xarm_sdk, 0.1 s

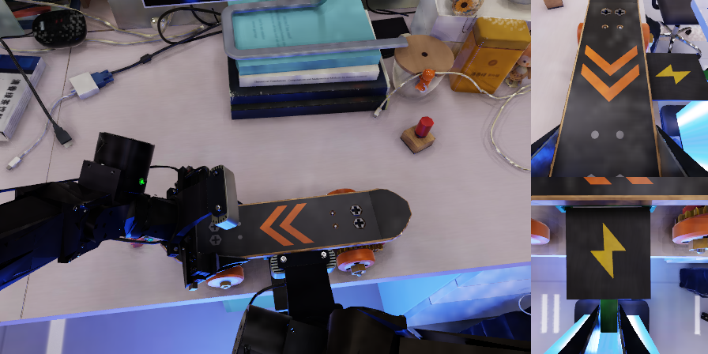R 169 -41 54, 43 0 -90, 2 -100 1, 14. L 296 35 69, 1 -81 -59, -100 -2 0, 80. Camera 77 17 605, 49 -5 -87, -11 -99 0
right.set_servo_cartesian([168.5, -41.3, 54.2, 179.6, -25.4, 1.5])
right.set_gripper_position(135)
left.set_servo_cartesian([296.0, 34.6, 69.4, 179.7, -54.1, -88.8])
left.set_gripper_position(779)

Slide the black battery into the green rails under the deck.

right.set_servo_cartesian([172.4, -39.6, 56.7, 180.0, -26.6, 1.0])
right.set_gripper_position(0)
left.set_gripper_position(377)
